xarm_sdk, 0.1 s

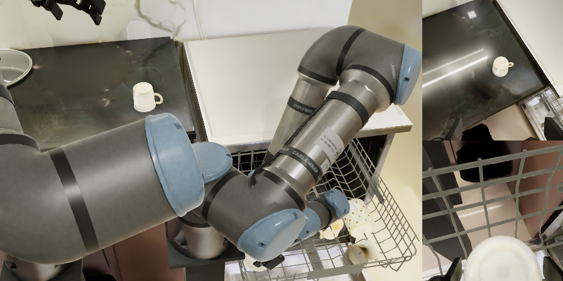R 122 -340 -300, 15 59 -79, 97 -25 0, 88. L 304 42 374, 43 -21 -88, -42 -91 1, 88. Camera -593 -97 805, 74 -11 -67, -15 -99 0
right.set_servo_cartesian([121.8, -340.0, -300.0, -179.7, -37.9, 75.1])
right.set_gripper_position(850)
left.set_servo_cartesian([303.6, 42.2, 373.6, 179.6, -28.7, -24.7])
left.set_gripper_position(850)

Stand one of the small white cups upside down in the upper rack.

right.set_servo_cartesian([117.0, -370.0, -267.4, -182.4, -35.2, 78.8])
left.set_servo_cartesian([303.6, 42.2, 373.5, 179.6, -28.7, -24.8])
